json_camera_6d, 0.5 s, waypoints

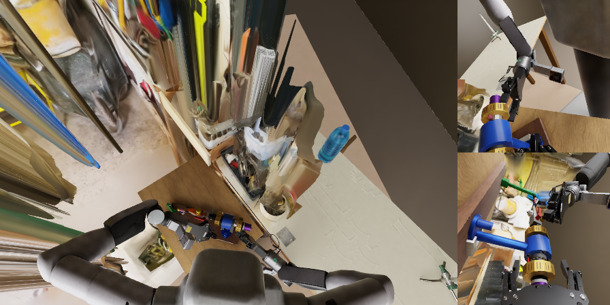R 43 328 1089, -77 -63 12, -8 -9 -99, 70. L -59 339 1078, 80 43 41, -48 87 3, 0. Camera 1202, 1 -47 -88
{"right": {"position": [0.043, 0.328, 1.089], "rotation": [-0.635, 0.772, -0.019, -0.077, -0.088, -0.993], "gripper": 0.070}, "left": {"position": [-0.059, 0.339, 1.078], "rotation": [0.343, 0.219, -0.913, -0.485, 0.874, 0.028], "gripper": 0.000}}

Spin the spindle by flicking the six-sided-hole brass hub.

{"right": {"position": [0.045, 0.337, 1.086], "rotation": [-0.615, 0.788, -0.016, -0.074, -0.078, -0.994], "gripper": 0.070}, "left": {"position": [-0.059, 0.339, 1.078], "rotation": [0.343, 0.219, -0.913, -0.485, 0.874, 0.028], "gripper": 0.000}}
